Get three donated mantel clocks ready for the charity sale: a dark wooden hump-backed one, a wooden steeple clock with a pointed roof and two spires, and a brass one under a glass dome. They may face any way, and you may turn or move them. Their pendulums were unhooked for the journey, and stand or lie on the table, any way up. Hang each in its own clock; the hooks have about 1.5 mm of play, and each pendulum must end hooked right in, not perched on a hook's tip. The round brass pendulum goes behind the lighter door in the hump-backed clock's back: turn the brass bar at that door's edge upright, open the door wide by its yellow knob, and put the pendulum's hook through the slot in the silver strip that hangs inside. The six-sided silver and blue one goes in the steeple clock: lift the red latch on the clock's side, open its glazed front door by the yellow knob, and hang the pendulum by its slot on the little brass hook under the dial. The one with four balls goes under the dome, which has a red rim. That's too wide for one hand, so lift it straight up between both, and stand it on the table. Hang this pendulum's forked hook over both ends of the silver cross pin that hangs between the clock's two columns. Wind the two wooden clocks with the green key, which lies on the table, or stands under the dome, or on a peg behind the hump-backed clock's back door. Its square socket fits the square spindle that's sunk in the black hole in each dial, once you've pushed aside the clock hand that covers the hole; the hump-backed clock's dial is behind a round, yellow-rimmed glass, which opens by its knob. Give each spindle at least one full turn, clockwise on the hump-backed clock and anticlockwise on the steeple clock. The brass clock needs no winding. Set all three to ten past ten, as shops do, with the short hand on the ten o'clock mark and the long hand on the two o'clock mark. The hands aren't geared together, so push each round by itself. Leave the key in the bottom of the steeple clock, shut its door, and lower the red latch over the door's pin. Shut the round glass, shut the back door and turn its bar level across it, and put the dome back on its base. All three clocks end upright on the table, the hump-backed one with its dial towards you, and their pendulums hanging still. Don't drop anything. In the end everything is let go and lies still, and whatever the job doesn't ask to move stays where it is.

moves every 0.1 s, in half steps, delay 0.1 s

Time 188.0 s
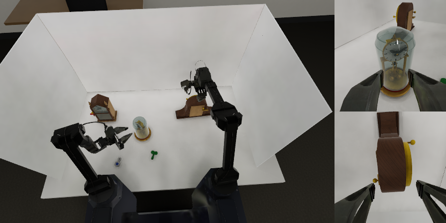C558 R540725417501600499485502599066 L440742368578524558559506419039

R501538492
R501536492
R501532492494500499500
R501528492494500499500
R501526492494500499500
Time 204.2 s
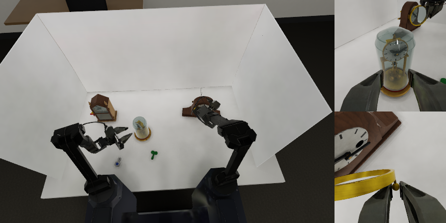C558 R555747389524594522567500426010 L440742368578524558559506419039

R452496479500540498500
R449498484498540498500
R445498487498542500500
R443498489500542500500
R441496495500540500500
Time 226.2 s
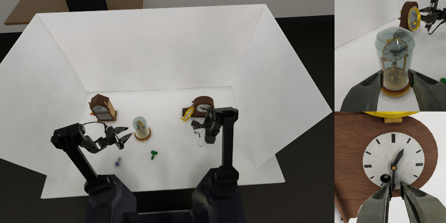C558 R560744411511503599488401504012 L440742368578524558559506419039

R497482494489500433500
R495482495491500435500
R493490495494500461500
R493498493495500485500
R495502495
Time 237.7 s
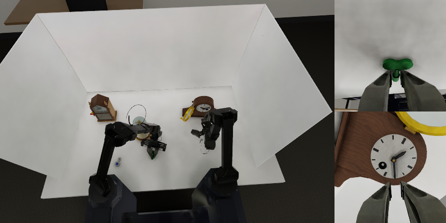C558 R558742400510504599446416508013 L471769336488587452596498472012

L500478498502502500494
L502454500
L513450506513502490490
L526458510523504482490
L536474512534506474490
L544482509542510471490
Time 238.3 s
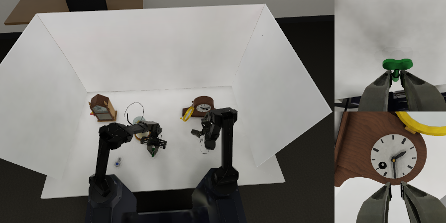C558 R558742400510504599446416508013 L473763338494592461596495472012

L554486509547512466490
L558488505551512465490
L559488505553512463490
L557490501555512463490
L554492497555512465490
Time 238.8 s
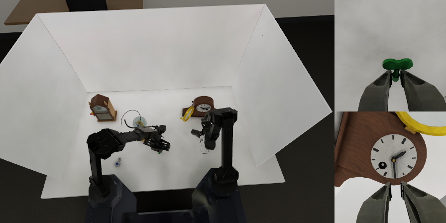C558 R558742400510504599446416508013 L484762342516599496591484462012

L550492498555512467490
L546494499556514469490
L542496499556514469490
L543494505556514471490
L540498508556512473490
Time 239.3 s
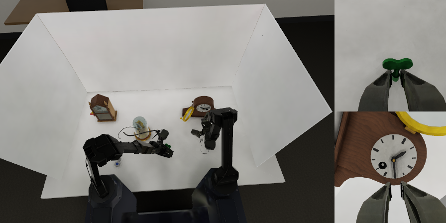C558 R558742400510504599446416508013 L495762344541585534583480448012

L535506517557512477490
L536506523558512481490
L536508535560512484490
L537508541561512486490
L532520533547510488490
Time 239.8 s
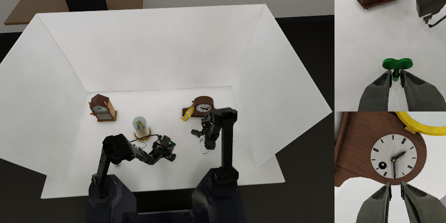C558 R558742400510504599446416508013 L503763353557555561576493436012

L522534521531506493490
L509530507516504497490
L506516497508504501490
L503506493
L503504491
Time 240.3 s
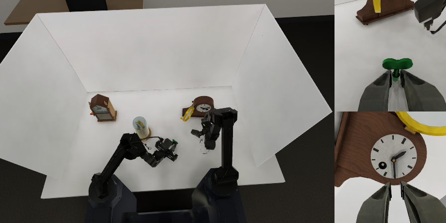C558 R558742400510504599446416508013 L507767358561541568574500433012

L501504492
L503502491
L499502494
L501504492
L499504494
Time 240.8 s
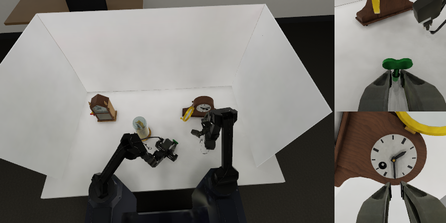C558 R558742400510504599446416508013 L507767358561540568574501433012

L499504496
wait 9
L500504500
L500510498
L500512500
L502510500
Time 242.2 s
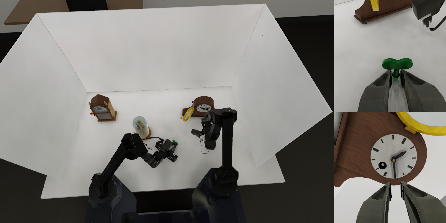C558 R558742400510504599446416508013 L507769357561541568574502432012

L502510500
L504510501
L507510503
L507510503
L504510501
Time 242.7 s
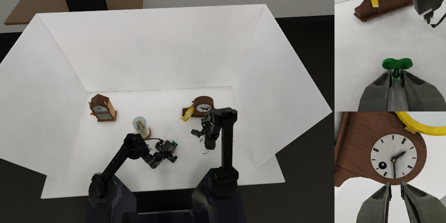C558 R558742400510504599446416508013 L507771357561540568573503432012

L500500500500500500490
L500500500
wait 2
L502500502500500500518
L500500500500500500518
L500500500500500500514
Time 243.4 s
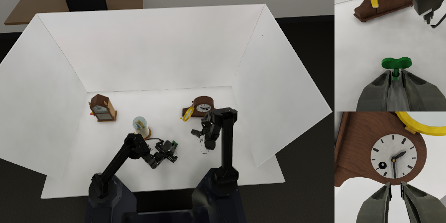C558 R558742400510504599446416508013 L507771357562540568573503432021

L502496502
hold
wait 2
L492492491
L485488484
L485484480
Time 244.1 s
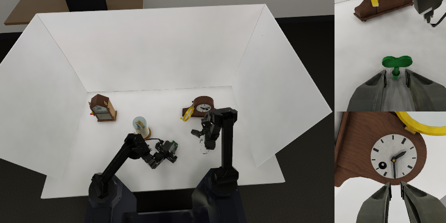C558 R558742400510504599446416508013 L506771357561540568573503432029

L490484487
L490486489
L490486489
L492484487
L492486487
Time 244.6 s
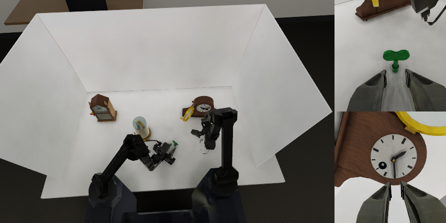C558 R558742400510504599446416508013 L503770354561540568573504432029

L490486487
L490486489
L495488495
L498492498
L500494500
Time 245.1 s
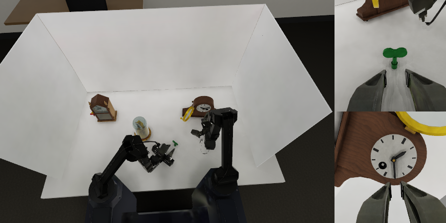C558 R558742400510504599446416508013 L502768352562540568573504432029

L500494500
L500494500
L500494500
hold
hold
hold
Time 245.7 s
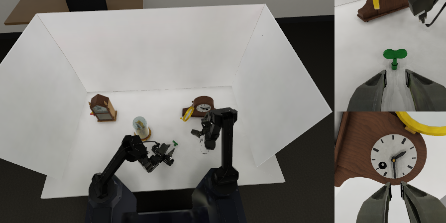C558 R558742400510504599446416508013 L502767352562540568573503432029

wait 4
R493494479499498506500 L489482484500502498500
R485492460496496515500 L479466469497502496500
R468480467490492536500 L484428462495510493500
R456468481485490555500 L494400462492516487500
R447470486478490562500 L485386470494518489500
R442478481471490561500 L468388477499516492500
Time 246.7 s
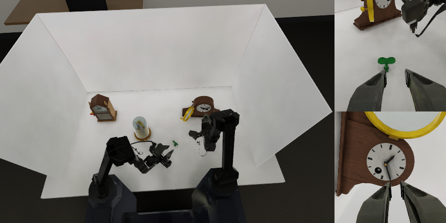C558 R551739395504513599468406513013 L500753344569537562568496427029

R439490473465488558500 L447400488506512497500
R436498468460488555500 L434412491510510500500
R435506460455488550506 L418426497517506505500
R432512454450488545506 L411436502524502510500
R434522446443490538506 L392448511536496521500
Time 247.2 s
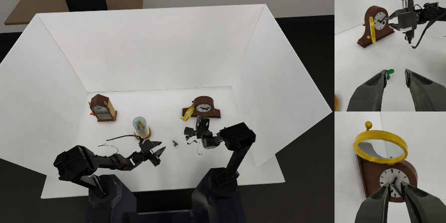C558 R537736388486538591507408540016 L487730341575530558561499421029

R434524442442490532500 L379456516543492525500
R439526439439492524500 L372468525548484533500
R442524441438494518500 L371480529551478540500
R449522446435500513505 L381490529548476547500
R453520445434504507505 L388494532544472548500
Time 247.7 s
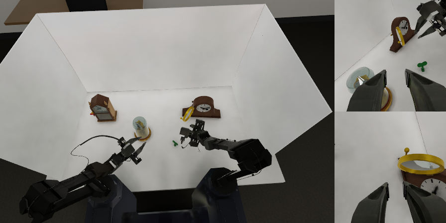C558 R524742372471571564522440577021 L461719346564521574563540434029

R456518452433514501500 L394496535539472550500
R459516458435520496500 L399496537537470551500
R461516470439526488500 L395496541533468555500
R460518478443530483500 L396492545529468556500
R453522487448536480500 L387490555524466559500
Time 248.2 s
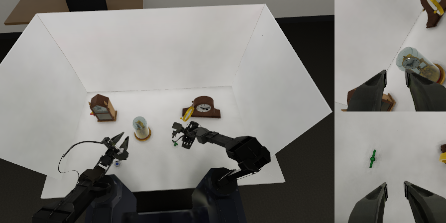C558 R516747361479595525536483592025 L437715353540513591548581467029

R448526494454540477500 L380486562522466559500
R445528499464538477500 L372484573517470554500
R446530503470538479500 L367488580514472550500
R462518506484522486500 L366498583511476541500
R479506509495508495500 L368508584507480533500
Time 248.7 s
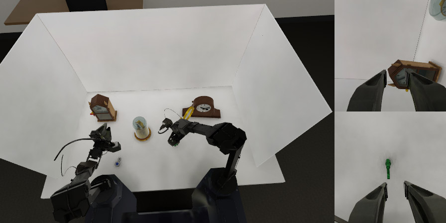C558 R507754359499600498562502579025 L410710366514509599511599490029

R489496510 L371524582506486523500
R491494509 L377538579505490517500
R491494509 L382556574504492512500
R491494509 L388570571503494508500
R493496507 L399588565505496503500
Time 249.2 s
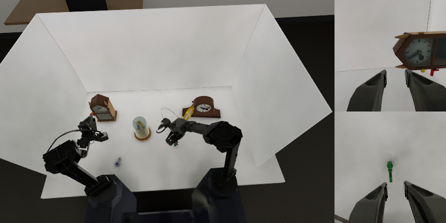C558 R506755359501600497563502577025 L386716382505505600494600495029

R497498505 L409598561
L427606552503500495500
L440606544503500495500
L455606534503502493500
L462606528501502494500
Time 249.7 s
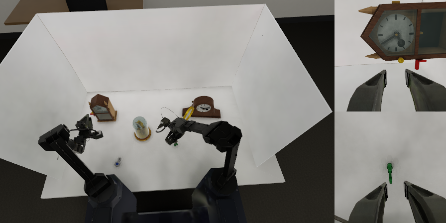C558 R505755360500600497563502577025 L372736394507502600494600498029

L472572517
L481538505
L486516500
L486510498
L486510498
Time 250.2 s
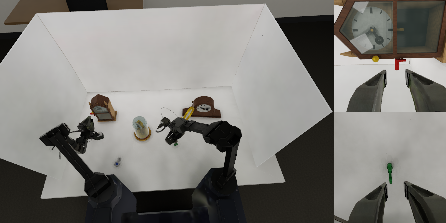C558 R505755360501600497563502577025 L369746397509501600496600499029

L486510498
L489508498
L494504499
hold
hold
